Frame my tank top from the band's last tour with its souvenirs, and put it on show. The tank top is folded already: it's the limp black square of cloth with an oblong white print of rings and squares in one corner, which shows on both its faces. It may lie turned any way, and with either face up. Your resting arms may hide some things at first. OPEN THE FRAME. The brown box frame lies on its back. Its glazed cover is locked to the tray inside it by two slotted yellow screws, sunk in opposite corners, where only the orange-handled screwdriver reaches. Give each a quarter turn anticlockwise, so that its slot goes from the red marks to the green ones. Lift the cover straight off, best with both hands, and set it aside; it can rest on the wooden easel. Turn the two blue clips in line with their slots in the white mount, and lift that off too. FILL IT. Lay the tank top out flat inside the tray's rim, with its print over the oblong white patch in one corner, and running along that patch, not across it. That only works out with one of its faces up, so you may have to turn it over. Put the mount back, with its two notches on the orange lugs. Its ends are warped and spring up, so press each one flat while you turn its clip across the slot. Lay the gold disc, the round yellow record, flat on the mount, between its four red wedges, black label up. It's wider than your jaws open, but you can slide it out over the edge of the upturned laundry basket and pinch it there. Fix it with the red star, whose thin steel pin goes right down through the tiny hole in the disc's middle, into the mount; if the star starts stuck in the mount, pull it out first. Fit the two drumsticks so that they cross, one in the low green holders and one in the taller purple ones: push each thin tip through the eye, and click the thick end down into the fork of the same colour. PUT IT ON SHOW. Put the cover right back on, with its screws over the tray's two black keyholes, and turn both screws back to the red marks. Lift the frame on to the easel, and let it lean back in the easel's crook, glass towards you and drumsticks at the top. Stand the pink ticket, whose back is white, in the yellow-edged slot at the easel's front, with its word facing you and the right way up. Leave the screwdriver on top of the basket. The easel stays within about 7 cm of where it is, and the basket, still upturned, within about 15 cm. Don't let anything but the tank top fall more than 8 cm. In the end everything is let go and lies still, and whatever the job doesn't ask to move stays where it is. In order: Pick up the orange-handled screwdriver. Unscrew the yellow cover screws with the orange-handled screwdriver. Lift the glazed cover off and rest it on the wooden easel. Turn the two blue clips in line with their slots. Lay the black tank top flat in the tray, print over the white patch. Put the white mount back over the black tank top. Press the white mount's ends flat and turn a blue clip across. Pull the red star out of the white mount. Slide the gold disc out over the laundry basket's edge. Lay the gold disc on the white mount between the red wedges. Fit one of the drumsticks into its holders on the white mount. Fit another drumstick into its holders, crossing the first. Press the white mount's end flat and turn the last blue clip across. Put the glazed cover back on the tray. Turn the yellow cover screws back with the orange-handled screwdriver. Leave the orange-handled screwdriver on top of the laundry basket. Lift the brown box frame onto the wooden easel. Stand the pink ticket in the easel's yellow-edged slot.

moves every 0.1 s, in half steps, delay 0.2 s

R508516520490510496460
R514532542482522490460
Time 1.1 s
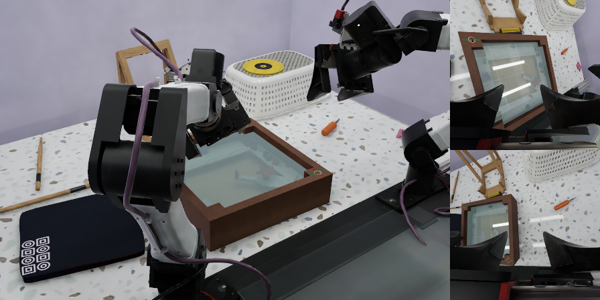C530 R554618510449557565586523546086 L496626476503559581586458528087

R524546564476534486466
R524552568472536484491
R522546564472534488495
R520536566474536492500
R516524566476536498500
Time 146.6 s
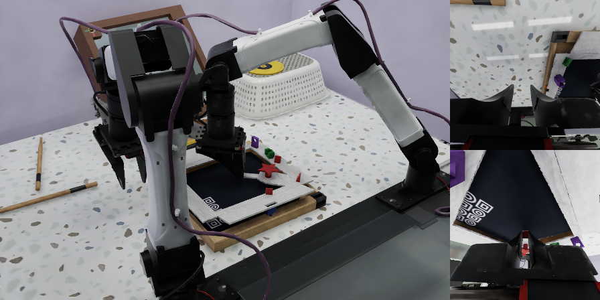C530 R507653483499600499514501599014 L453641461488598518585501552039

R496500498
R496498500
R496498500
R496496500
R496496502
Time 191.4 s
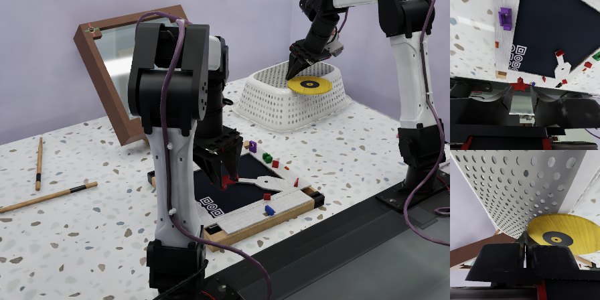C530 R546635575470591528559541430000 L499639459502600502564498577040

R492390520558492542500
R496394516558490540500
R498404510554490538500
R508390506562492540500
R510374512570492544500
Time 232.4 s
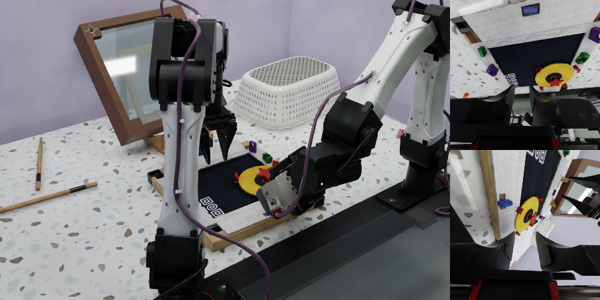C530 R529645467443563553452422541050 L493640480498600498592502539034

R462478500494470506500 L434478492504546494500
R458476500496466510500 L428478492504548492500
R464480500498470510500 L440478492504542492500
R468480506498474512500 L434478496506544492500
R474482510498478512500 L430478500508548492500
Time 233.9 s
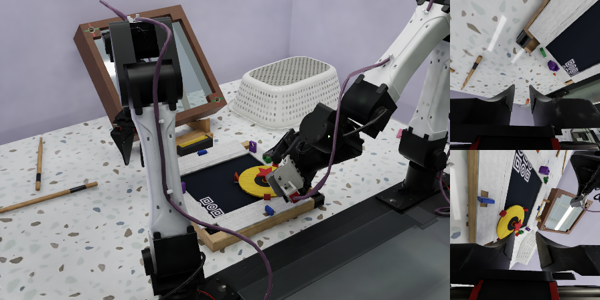C530 R522639472427559534447419525050 L451639475503600497596496471034

L430518522512544494500
L426520524512548494500
L438516526514544494500
L430516524514546494500
L426518522514548494500
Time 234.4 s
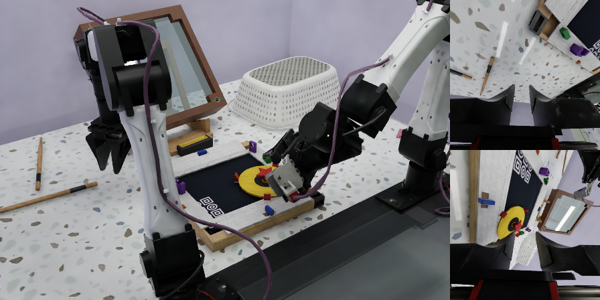C530 R522639471426559533447419525050 L438642474506600497588494452034

L438514524514542494500
L432518522514544496500
L428518520514548496500
L438514524514542496500
L434516524516544496500
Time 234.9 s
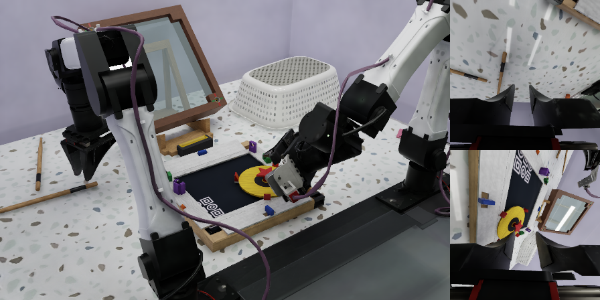C530 R522639471426559533447419525050 L425645474507600499575494434034

L436516520514542496500
L440516520514542494500
L458512520512532496500
L468510516510524496500
L476508514510518496500
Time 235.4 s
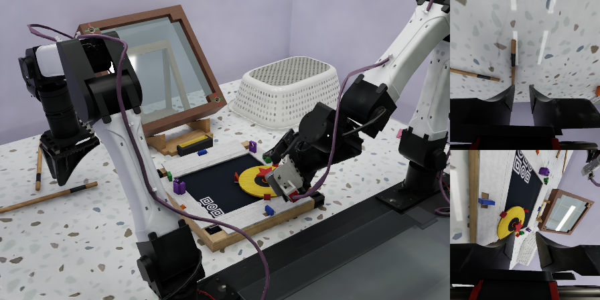C530 R522639471426559533447419526050 L410649474508600502558497419034

L474506518510516496500
L476508518510512494500
L476508514508510496500
L480508512508508494500
L484506512506508494500
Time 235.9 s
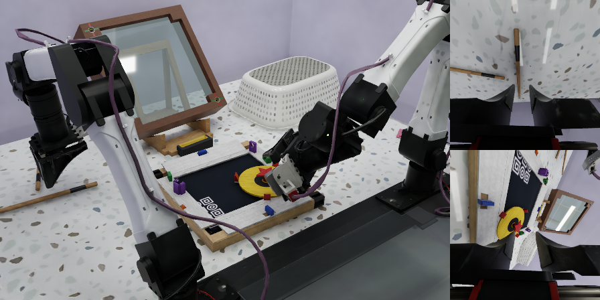C530 R522639471426559533447419526050 L405650474508600504552499415034

L484506512508508494500
L488506510506508494500
L496506508506506494500
L500504512504504494500
L502504512504504494500
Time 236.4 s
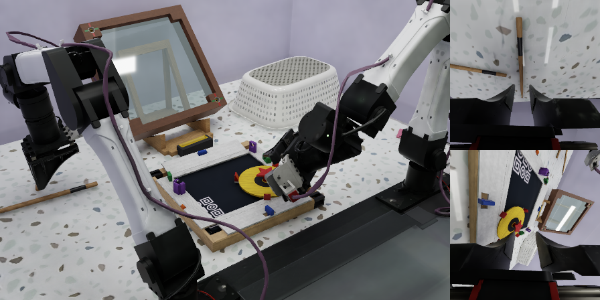C530 R522639471427559533447419526050 L402650474508600505550500413034

L502504512504504494500
L504504512504504494500
L504502510504502494500
L504502508504502496500
L504502506
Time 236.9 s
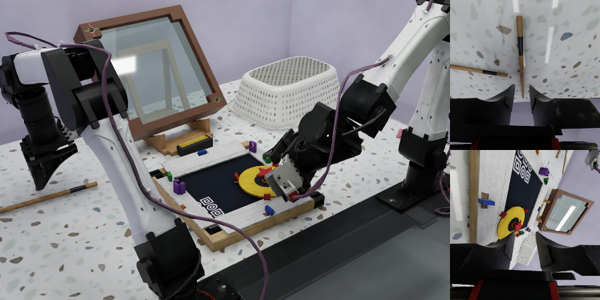C530 R522639471427559533447419526050 L401651475509599506549501413034

hold
hold
hold
hold
hold
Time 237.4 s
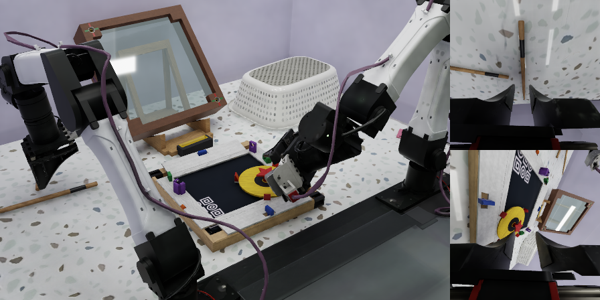C530 R522639471427559533447419526050 L402651476510599507548501412034

L496520500
L492540502502500502500
L492552500
L496558498
L498550496
L498542498500500500500
L498530500
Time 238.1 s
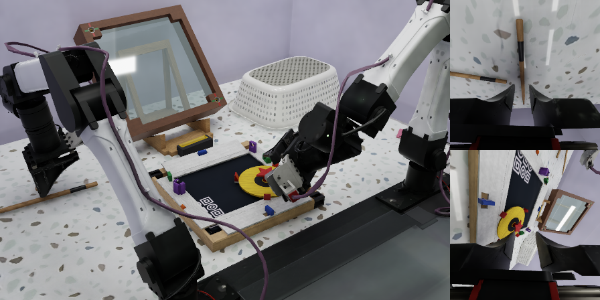C530 R522639471427559533447419526050 L402657475511599507548501412034

L498520500
L498514500
L500510498
L500510498500500500466
L500510498500500500466
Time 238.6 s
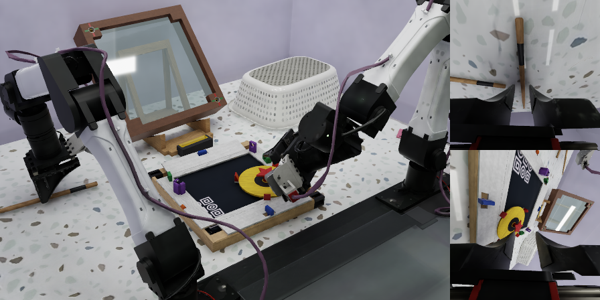C530 R522639471427559533447419526050 L402660475511599507548501412034

L500510498500500500479
L502508496500500500492
L502508496500500500492
L504508494498500500492
L504508494
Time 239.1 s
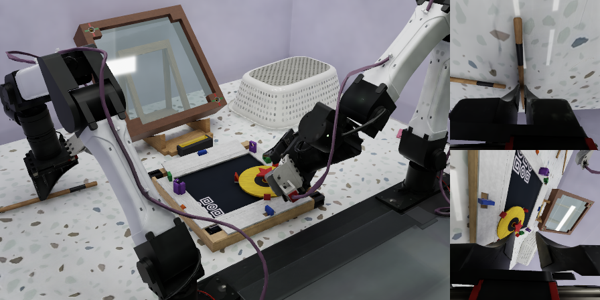C530 R522639471427559533447419526050 L402660476510599507548502412009

L504508494
L510508488496500496492
L514508482492500494492
L516486482492500494492
L514462484494500494492
L508442490496500496492
L500420498500500500492
L494426508
L496446504
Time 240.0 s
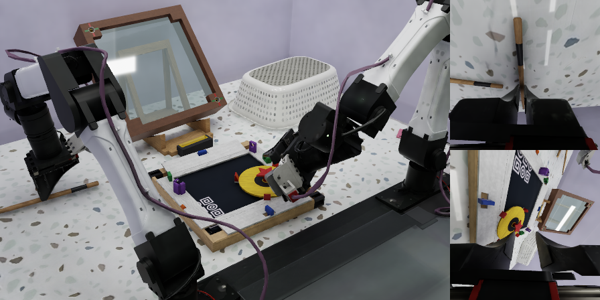C530 R522639471427559534447419526050 L403658474512599505548499412009

L504466496
L504470496
L500470500
L500470500
L498470502
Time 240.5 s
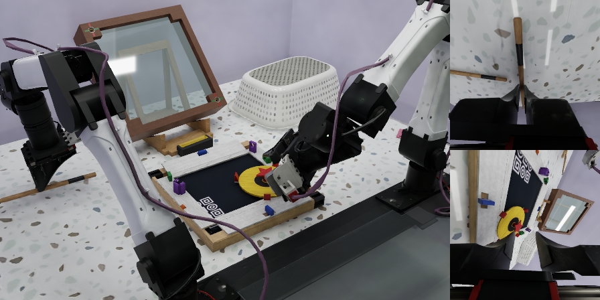C530 R522639471427559534447419526050 L402654475512599506548499412009

L496472504
L498478504
L498482502
L498486502
L498490502
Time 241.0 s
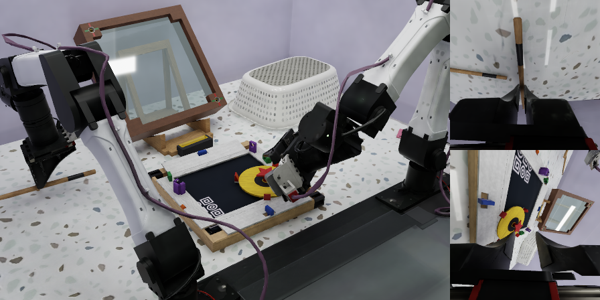C530 R522639471427559534447419526050 L402651475512599506548500412009

L500496502
L500500500
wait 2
L528500508502498500492
L558498516
L582496522502496500491
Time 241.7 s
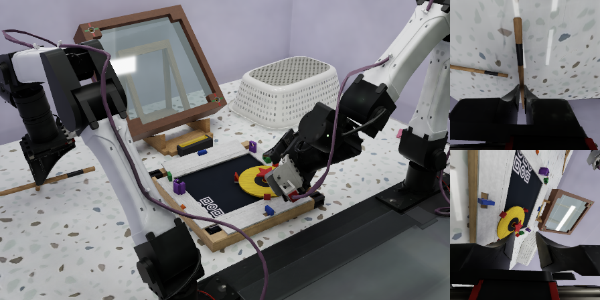C530 R522639471427559534447419526050 L402650475511599507548501412009

L570498526
L572502528
L572510520502494496491
L586514512498494494491
L570510512498496496491
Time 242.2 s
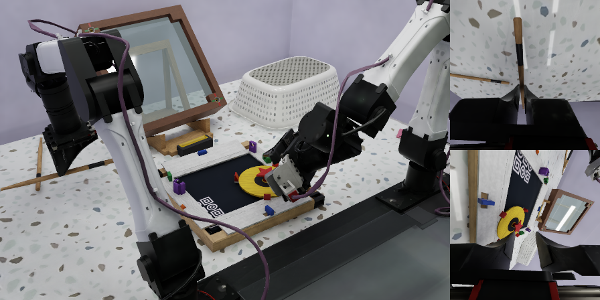C530 R522639471427559534447419526050 L415646478510599508547503412009

L576506520
L578508518500498496491
L590510516
L572512512
L574512514500496496491
